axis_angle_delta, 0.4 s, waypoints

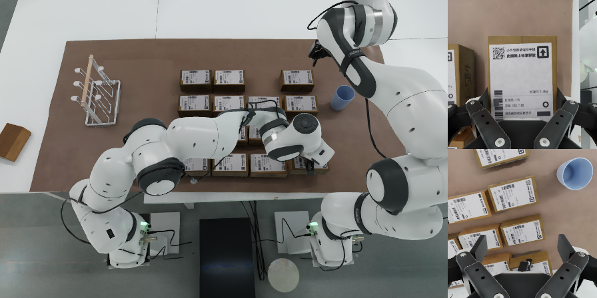R 490 -347 318, -1 0 -100, -25 -97 0, 88. L 224 -318 75, -2 -27 -96, -100 2 1, 85. Camera -140 10 1135, 37 1 -93, -1 -100 -1

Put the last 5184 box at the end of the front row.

right position: 0.0 0.0 0.0
left position: 0.0 -0.3 -2.6; rotation: -0.99 -0.17 0.02 0.9; gripper: 4.5
